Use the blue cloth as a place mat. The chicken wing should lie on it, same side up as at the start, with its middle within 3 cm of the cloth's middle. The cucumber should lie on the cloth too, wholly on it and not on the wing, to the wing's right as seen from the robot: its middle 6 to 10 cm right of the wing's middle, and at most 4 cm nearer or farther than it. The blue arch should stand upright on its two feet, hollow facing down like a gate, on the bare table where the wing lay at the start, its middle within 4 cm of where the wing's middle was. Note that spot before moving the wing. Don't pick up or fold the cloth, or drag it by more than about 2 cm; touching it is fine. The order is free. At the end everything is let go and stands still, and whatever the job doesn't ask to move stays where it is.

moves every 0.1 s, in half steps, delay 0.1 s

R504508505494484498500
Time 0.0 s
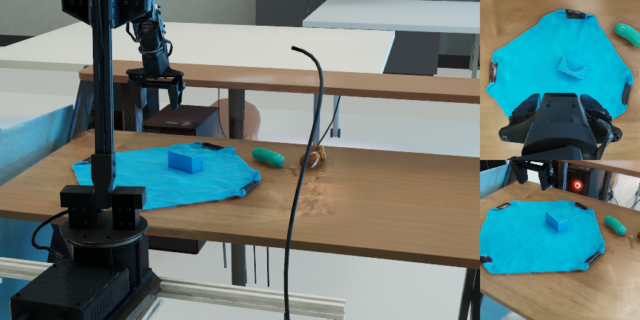C519 R466583557507597523404500529052

R510520507485470496500
R511520511482466497500
R510530510477466497500
R511530511480466497500
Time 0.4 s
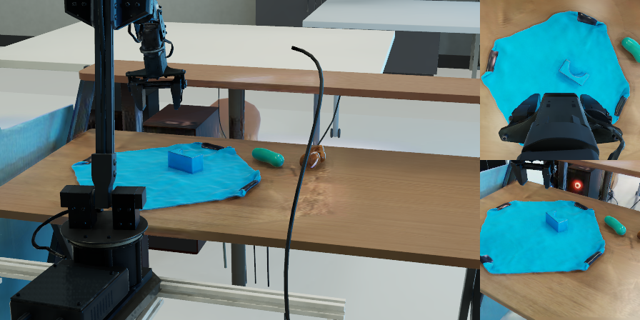C519 R466585559507598518400506508052

R514528511480466497500
R516528509480468497500
R516528509480466497500
R516528509480466497500
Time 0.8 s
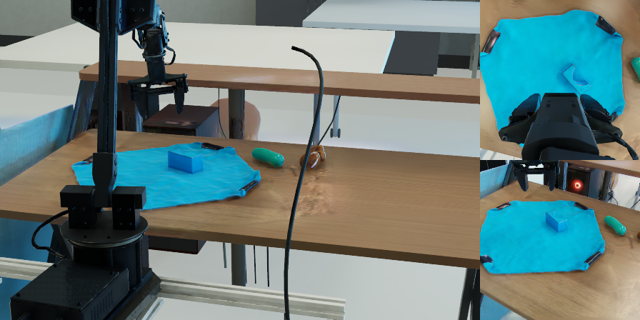C519 R466588562506599508402508480052

R517528511480466497500
R518530509479466494500
R518530509479466494500
R517530508479466494500
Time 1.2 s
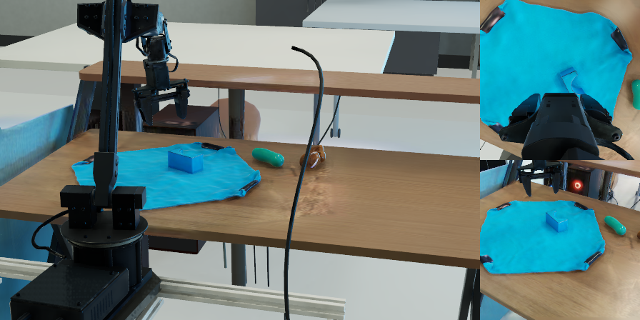C519 R467592565509600499411507455052

R516528509479466494500
R516528509479466494500
R514528508478466496500
R510530507484476498500
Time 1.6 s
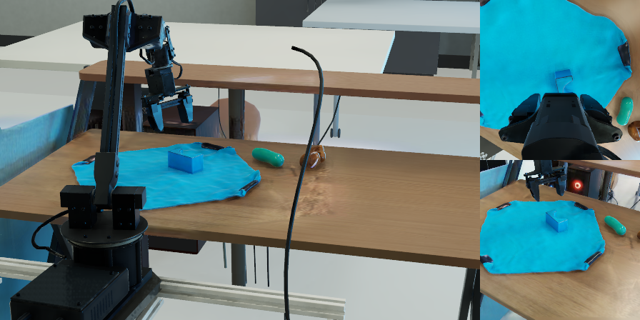C519 R470596567515598490425504434052

R508528506491488498500
R506524505493492500500
R506520505494494498500
R508522503494494498500
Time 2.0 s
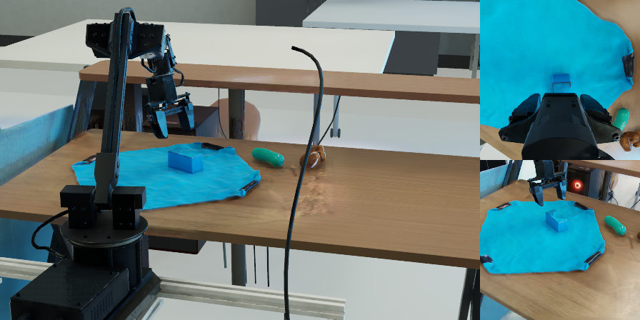C519 R471599569516598487431502427052

R508522503493494500500
R507514500493496500500
R507508498
R506506495
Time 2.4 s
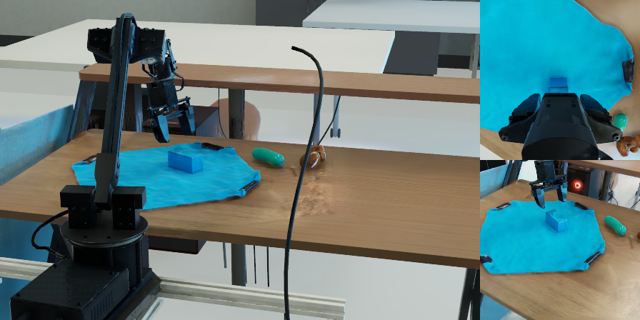C519 R471601570517598487433501426052

R506504495
R506506495
R508506496
R505506496
R506506495
R506506495
R506506495
R506506495
R506506495
R505506496
R504504498
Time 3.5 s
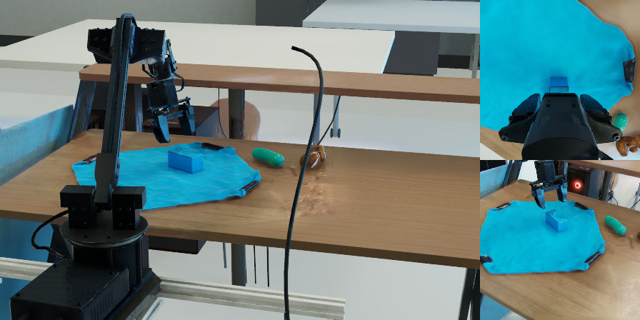C519 R471602570517597486434501425052

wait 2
R504500498
R505522496
R505542496
R504546498
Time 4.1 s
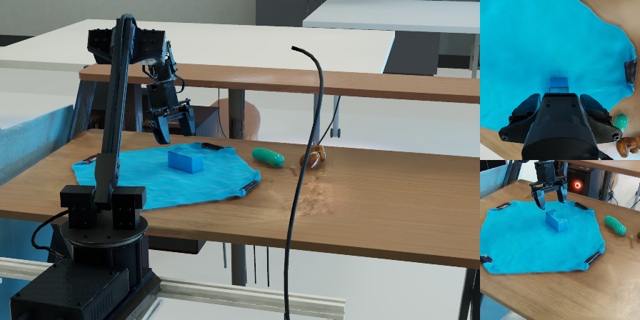C519 R471603570517597486434501425052

R504548495
R501538496
R500530497
R501518498500500500460
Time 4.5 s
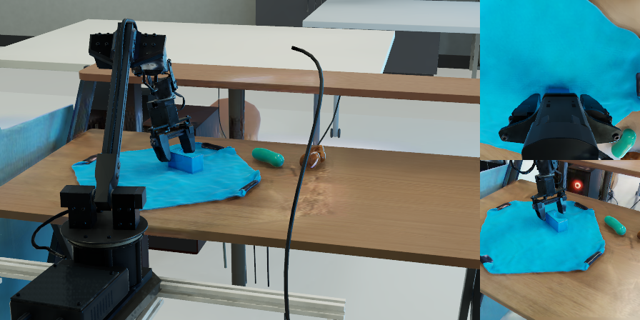C519 R471611570517597486435500424052

R501508498501500498460
R501506498500502500474
R503504500500502500484
R502504497500502500484
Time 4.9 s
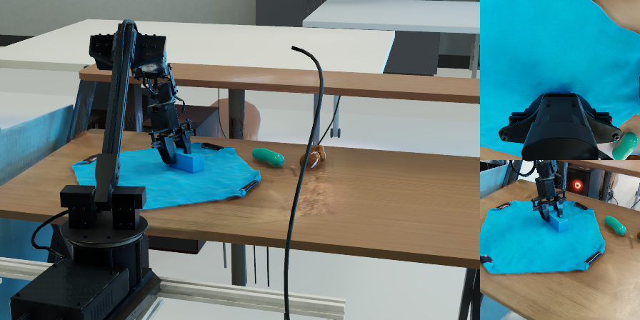C519 R472612570518597486436500423030

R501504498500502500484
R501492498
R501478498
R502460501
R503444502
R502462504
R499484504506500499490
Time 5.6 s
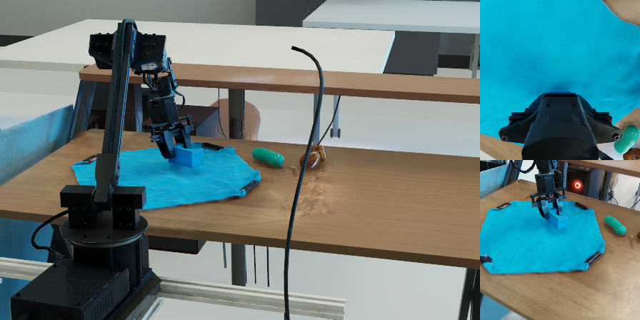C519 R472608568518597482435498424030

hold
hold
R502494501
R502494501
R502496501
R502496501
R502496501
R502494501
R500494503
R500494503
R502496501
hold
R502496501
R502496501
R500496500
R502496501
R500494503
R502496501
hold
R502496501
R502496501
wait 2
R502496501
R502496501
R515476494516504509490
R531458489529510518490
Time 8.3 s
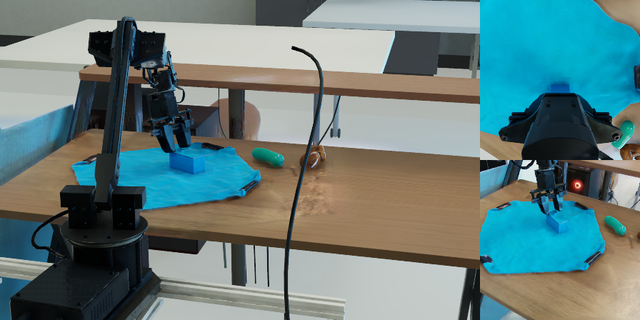C519 R472606569517597485435500424029

R554458479531514522490
R572468475531516522490
R553484480519512512490
R553490477519512512490
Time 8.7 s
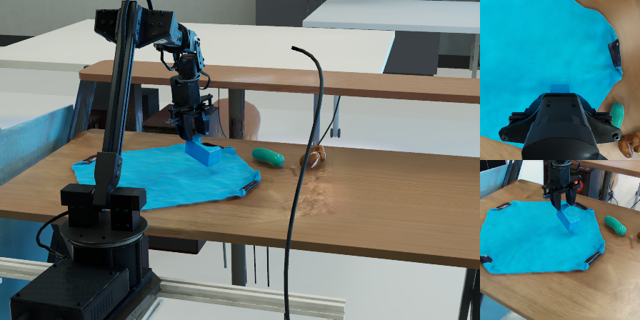C519 R481599566505600505429507430029

R561492476528510519490
R542494482517510513490
R555492477517514513490
R562496475527514521490
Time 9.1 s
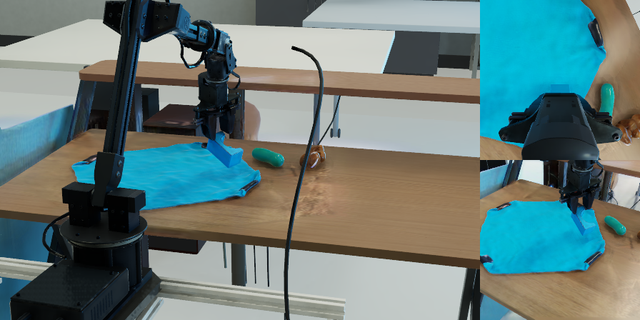C519 R490598563496598520426510434029

R543498480517512513490
R557496475517514511490
R561496476527512518490
R545498481517510513490
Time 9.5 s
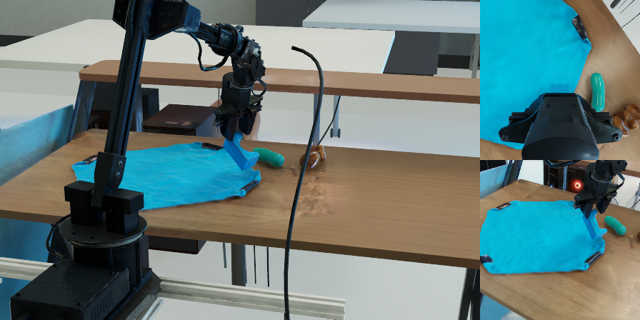C519 R499597560486592536422512439029

R559498475519514512490
R561496476528514519490
R543498480517512513490
R556500473517514513490
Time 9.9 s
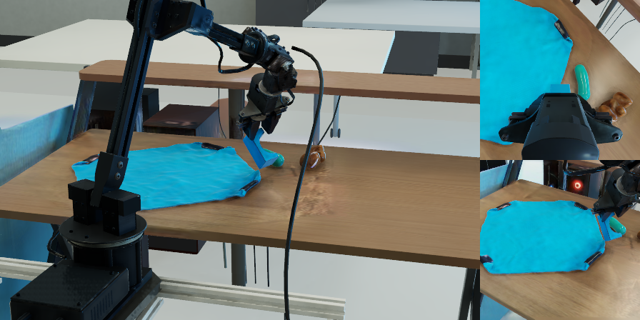C519 R509595557481584551417514446029

R562500475527512521490
R546504480516510515490
R553510473515512517490
R561502473526512522490
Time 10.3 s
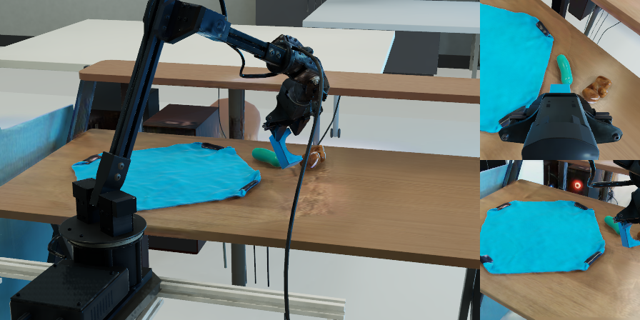C519 R519594553477574564413514453029

R543506480516510515490
R555506477517512513490
R563498477528512519490
R543504483519508515490
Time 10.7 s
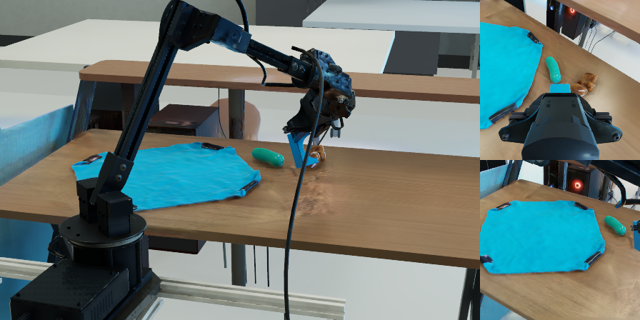C519 R527593549473560575409511459029

R555510474518510516490
R564504476528512519490
R546510482519510515490
R548522477518510516490
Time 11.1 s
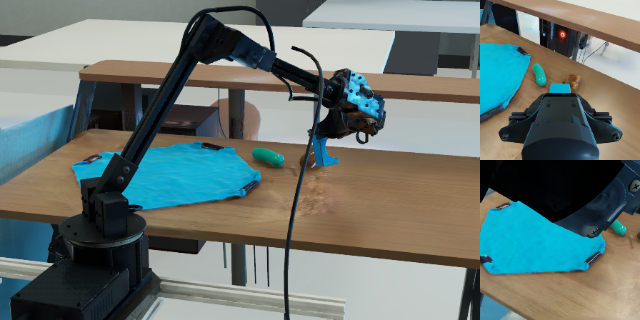C519 R537593546472545585406507466029

R559522475530510520490
R542522482519508515490
R528542483510508510490
R519546492512506507490
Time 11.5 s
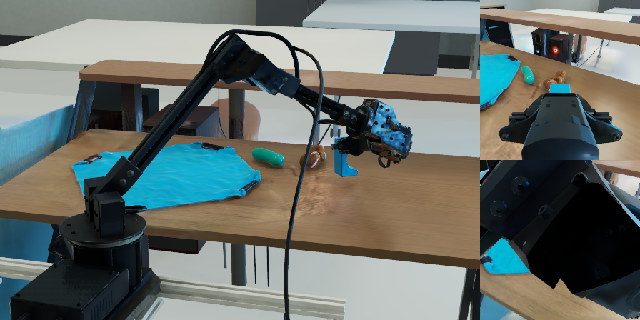C519 R546597542473531591404502471029

R512544494510502507490
R508536493502502507490
R508516493
R505512496
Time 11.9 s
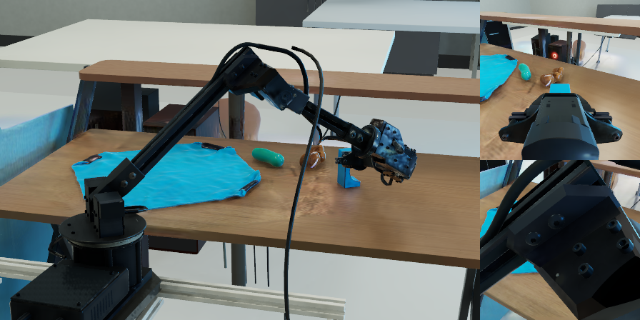C519 R547601542472526593404500471029

R505512496502500501525
R504512495502502501525
R504512495500502503518
R502506497
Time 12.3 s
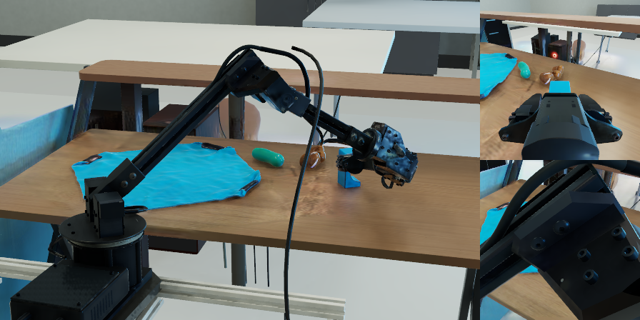C519 R547603542472526593404501471050

R502506497
R504506498
R504504498
R502488497
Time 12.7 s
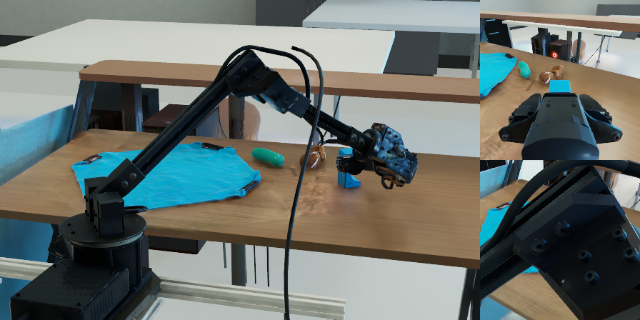C519 R547603542472526593404500471051

R502470497
R502446497
R505424494
R502446497
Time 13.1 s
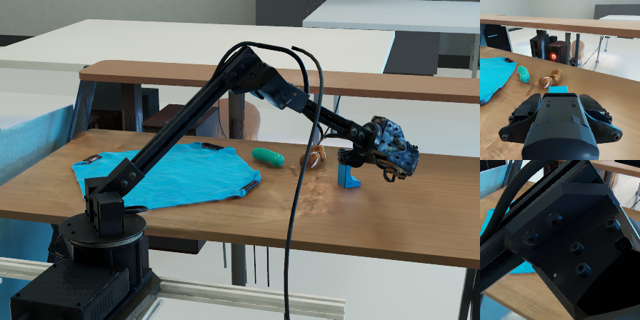C519 R548598542473525593404499473051

R500480500
hold
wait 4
R494494518487510500500
R486488535474518501500
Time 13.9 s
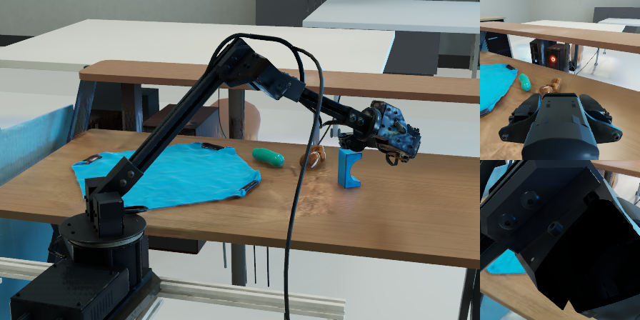C519 R549593541475526593403499475051

R479484547471518498500
R467490560472514501500
R464496563472516501500
R465500562470516500500
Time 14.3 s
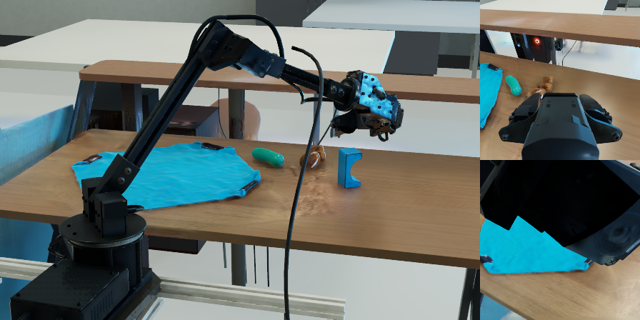C519 R547591549489545589401494491051

R465496559472516501500
R465498562472516501500
R465502562472514501500
R467498563473514499500
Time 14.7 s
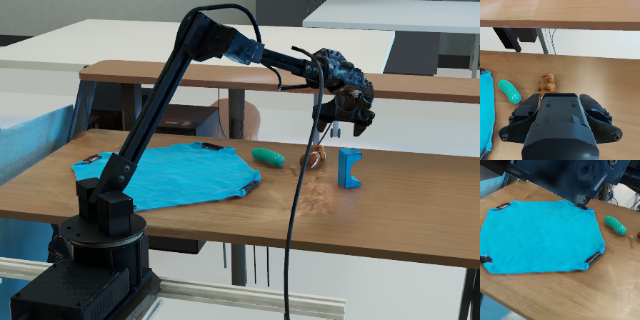C519 R541593558500565576401490509051

R467504563471514498500
R467514563473514499500
R469530554473514502500
R472542544475510503500
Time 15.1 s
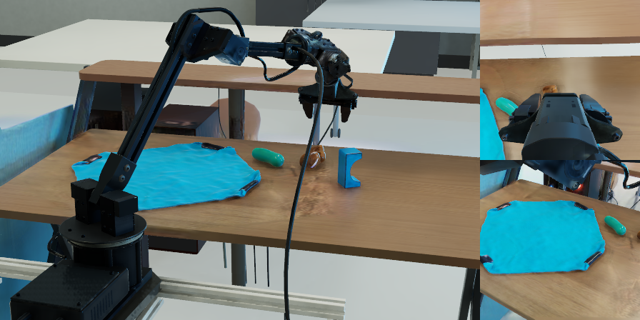C519 R538591569512578561403495525051

R477538533480506503500
R483536519485506503500
R486534512486504502500
R491530508489504501500
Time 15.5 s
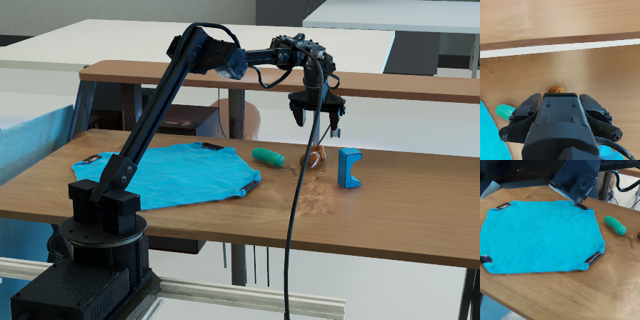C519 R535596574514586549406497533051

R490528507490504503500
R490526507490502503500
R491522506492502501500
R491522506492502501500
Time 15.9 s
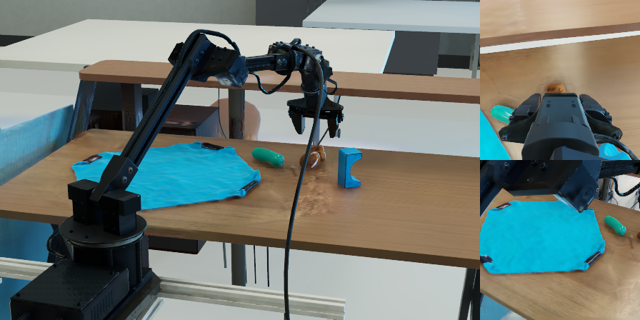C519 R535600574516589543407499537051

R494514505
R496508505
R499506502
R496508502
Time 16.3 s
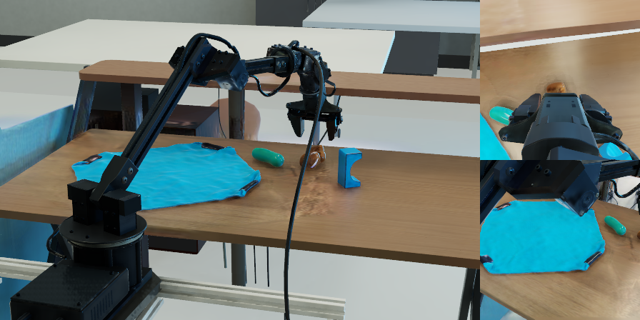C519 R535601574516590541407499538051

R496510502
R496508502
R497508500
R496506502
R496508502
R496508502
R494508501
R497508500
R497510500
R496508502
R496508502
R496508502
R496508502
R496508502
R496508502
R494508501
R494508501
R497508500
R497508500
R496508502
R496508502
R496510502
R496506502
R490532503
R486554505
R486556505
